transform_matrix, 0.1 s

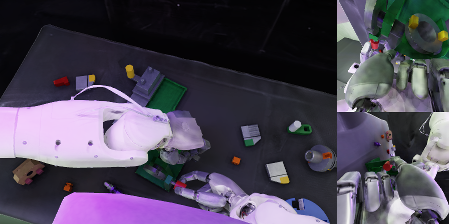R 292 3 105, -18 95 -25, -49 13 86, 20, tips -42 -79 197, -40 -107 198, -21 -75 99, -2 -79 93, 15 -87 82. L 373 -10 110, -9 -12 -99, 81 -59 0, 0, tips -37 93 188, -38 98 190, -20 75 102, 0 77 95, 19 83 84. Camera 187 3 796, 38 9 -92, 24 -97 0
right matrix: -0.856 -0.486 -0.178 0.292 -0.275 0.135 0.952 0.003 -0.439 0.863 -0.249 0.105; gripper: 0.020; thumb: -0.042 -0.079 0.197; index: -0.040 -0.107 0.198; middle: -0.021 -0.075 0.099; ring: -0.002 -0.079 0.093; little: 0.015 -0.087 0.082
left matrix: 0.582 0.808 -0.090 0.373 0.799 -0.589 -0.124 -0.010 -0.153 0.000 -0.988 0.110; gripper: 0.000; thumb: -0.037 0.093 0.188; index: -0.038 0.098 0.190; middle: -0.020 0.075 0.102; ring: 0.000 0.077 0.095; little: 0.019 0.083 0.084

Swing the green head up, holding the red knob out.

right matrix: -0.855 -0.487 -0.179 0.292 -0.276 0.135 0.952 0.003 -0.439 0.863 -0.250 0.105; gripper: 0.000
left matrix: 0.583 0.808 -0.087 0.372 0.798 -0.589 -0.123 -0.010 -0.151 0.002 -0.989 0.107; index: -0.038 0.099 0.190
